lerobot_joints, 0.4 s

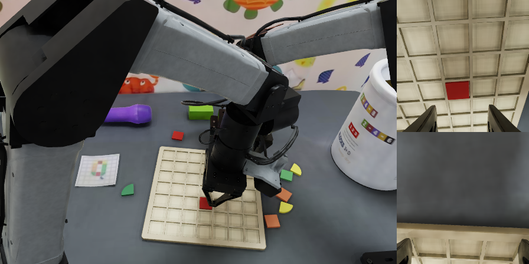R joints 41 125 91 -60 -9 49, 281 -33 22, -15 8 -99, -15 -99 -5, 84. L joints -62 110 77 -64 -2 39, 156 32 56, -2 13 -99, -98 19 5, 43. Camera -151 123 521, 70 -11 -70, -9 -99 6
{"right_j1.pos": 40.7, "right_j2.pos": 125.1, "right_j3.pos": 91.2, "right_j4.pos": -59.8, "right_j5.pos": -9.0, "right_j6.pos": 49.0, "right_grip.pos": 86, "left_j1.pos": -62.0, "left_j2.pos": 109.6, "left_j3.pos": 76.7, "left_j4.pos": -64.0, "left_j5.pos": -2.1, "left_j6.pos": 39.1, "left_grip.pos": 44}

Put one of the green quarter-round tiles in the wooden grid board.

{"right_j1.pos": 40.2, "right_j2.pos": 127.9, "right_j3.pos": 89.2, "right_j4.pos": -59.1, "right_j5.pos": -9.0, "right_j6.pos": 48.1, "right_grip.pos": 85, "left_j1.pos": -53.0, "left_j2.pos": 94.7, "left_j3.pos": 60.3, "left_j4.pos": -58.7, "left_j5.pos": -0.5, "left_j6.pos": 57.2, "left_grip.pos": 45}
